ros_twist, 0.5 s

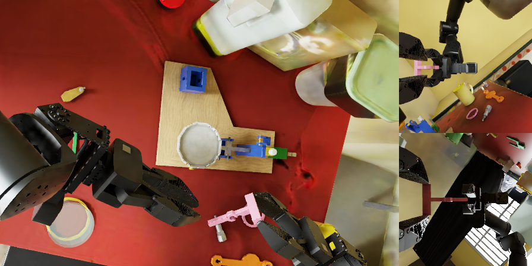R 357 -27 248, 24 95 21, -61 -2 79, 54. L 332 73 229, -17 -98 -15, 62 1 -78, 23. Camera 366 336 868, 12 -35 -93, 28 -89 37

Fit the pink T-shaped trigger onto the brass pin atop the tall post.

right_twist: {linear: {x: 0.000, y: 0.000, z: 0.000}, angular: {x: 0.00, y: 0.00, z: 0.00}}
right_gripper: {position: 0.014}
left_twist: {linear: {x: -0.006, y: -0.031, z: -0.002}, angular: {x: 0.00, y: 0.00, z: 0.00}}
left_gripper: {position: 0.022}
